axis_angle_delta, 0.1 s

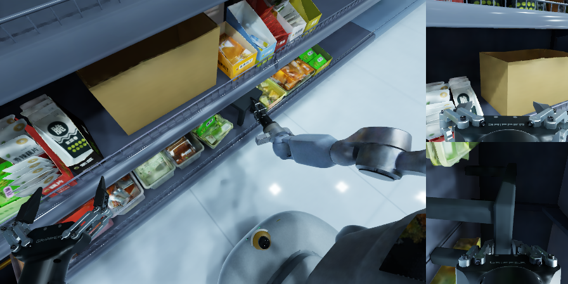R 607 -402 -230, 94 -31 -13, 14 2 99, 32. L 468 275 196, 86 -46 -21, -47 -88 -1, 103. Camera 231 147 537, 37 -30 -88, -63 -78 0

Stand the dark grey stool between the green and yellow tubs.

right position: 0.0 0.1 0.0; rotation: -0.33 0.94 0.14 0.5; gripper: 4.4
left position: 0.0 0.0 0.0; rotation: -0.50 -0.53 0.68 0.1; gripper: 10.3
